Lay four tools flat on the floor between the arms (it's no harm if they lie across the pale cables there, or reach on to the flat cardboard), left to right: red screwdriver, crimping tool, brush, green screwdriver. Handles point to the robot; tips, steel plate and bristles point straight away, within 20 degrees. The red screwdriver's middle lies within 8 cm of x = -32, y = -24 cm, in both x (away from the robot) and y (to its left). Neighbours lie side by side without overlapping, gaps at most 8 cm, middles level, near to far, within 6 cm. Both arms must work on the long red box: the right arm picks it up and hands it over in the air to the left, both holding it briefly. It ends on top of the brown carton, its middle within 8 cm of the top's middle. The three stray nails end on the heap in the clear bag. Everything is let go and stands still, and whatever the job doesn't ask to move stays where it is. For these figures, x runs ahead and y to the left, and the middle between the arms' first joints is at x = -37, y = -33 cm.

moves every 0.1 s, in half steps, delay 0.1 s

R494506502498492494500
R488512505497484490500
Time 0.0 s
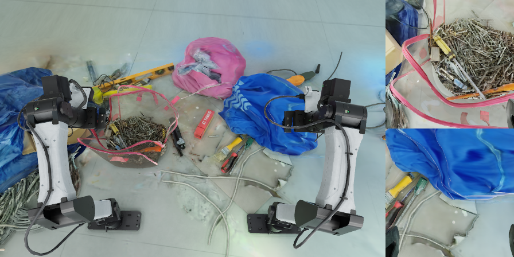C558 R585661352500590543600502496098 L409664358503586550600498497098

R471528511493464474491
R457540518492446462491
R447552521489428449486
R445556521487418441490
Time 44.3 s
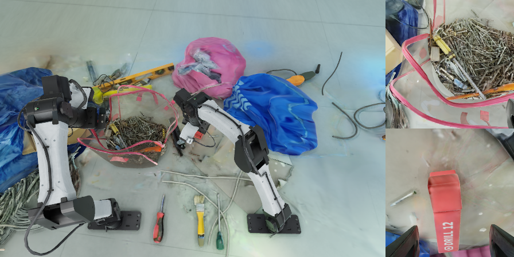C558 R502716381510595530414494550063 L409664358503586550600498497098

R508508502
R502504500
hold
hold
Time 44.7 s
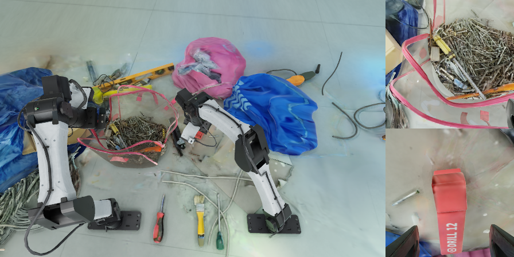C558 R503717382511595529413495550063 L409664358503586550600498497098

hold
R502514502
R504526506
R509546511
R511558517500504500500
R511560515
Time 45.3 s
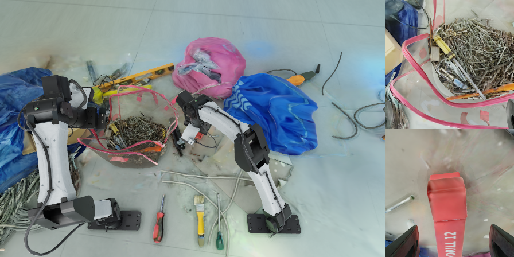C558 R503722383511595530414494550063 L409664358503586550600498497098

R512552509
R508536506
R504522506
R502510504
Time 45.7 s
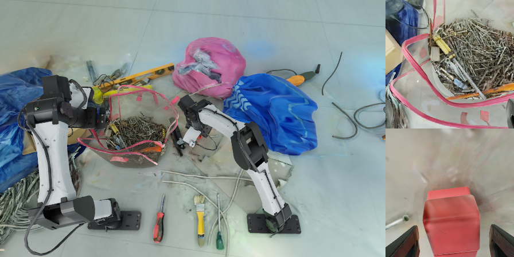C558 R505731385512595529414495551063 L409664358503586550600498497098

R502504502
hold
hold
hold
R500500500500500500460
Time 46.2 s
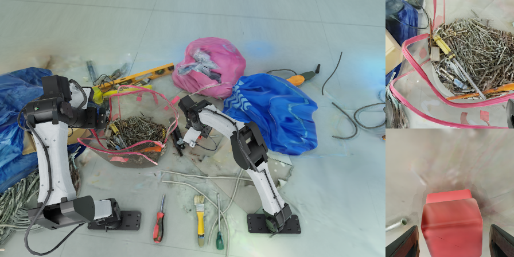C558 R505732385512595529414495551063 L409664358503586550600498497098

R500500500500500500460
R500500500500500500460
R500500500500500500463
R500500500500500500463
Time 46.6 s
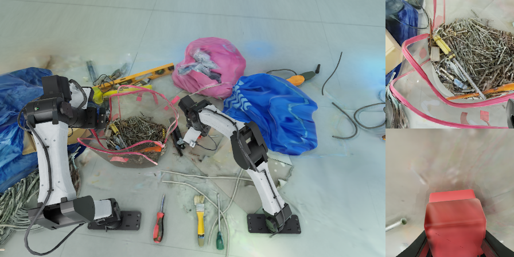C558 R505732386512595529414495551038 L409664358503586550600498497098

R500500500500500500463
R500484500
R500470500
R500438496500506500490
R498406494500512500490
R499398478504540504490
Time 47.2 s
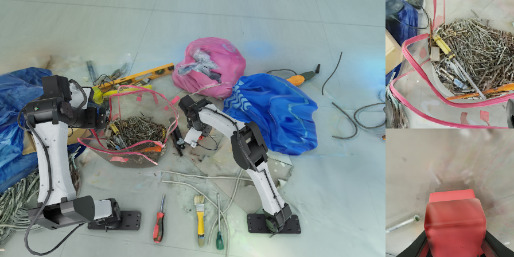C558 R507729383515596525414500551038 L409664358503586550600498497098

R502410458506566504490
R513434441506590504490
R507440436512602505490
R503444440518610509490
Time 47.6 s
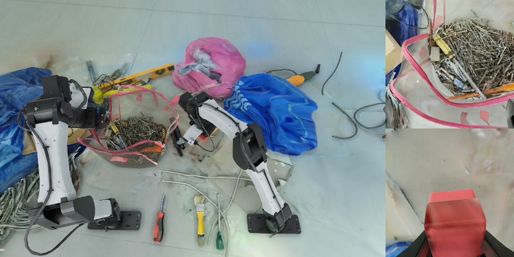C558 R511722375526596512434508575038 L409664358503586550600498497098

R507442442519616511490
R509442442519618513490
R507440438517618513490
R501442442517618515490
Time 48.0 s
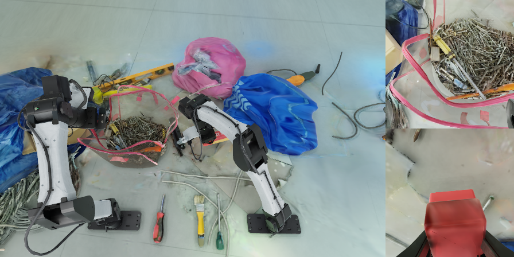C558 R514721367532595500482506598038 L409664358503586550600498497098

R497444444515618515490
R495444448513620515490
R493444450511620513490
R490442453511620513490
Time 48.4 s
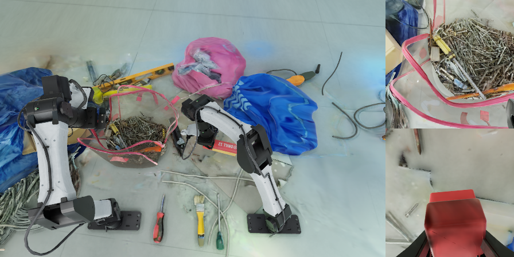C558 R515718361527595488537501593038 L409664358503586550600498497098

R490442455509620513490
R486438457507620512490 L514506495500504500500
R486436461507622514490 L531512490500508502500
R484432467505622514490 L569530474498520504500
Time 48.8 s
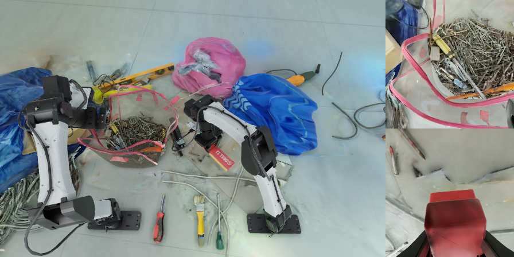C558 R514715356517596479581499559038 L410665358504587550600498496098

R480430469505622516490 L602540461500528506500
R475426475505622518490 L625550448500534506493
R473424475503622522490 L631554443502536508493
R473422477501620524490 L629556443504534508492
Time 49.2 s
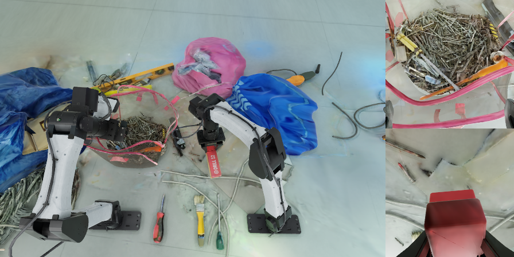C558 R513710352501597476600501505038 L430672351514587548596500473094

R473420477497620526490 L625556444506530508495
R473422477493610528490 L621552444508528508494
R475424479491602528490 L621550442510528509500
R481434481491580524490 L627544441514528507500
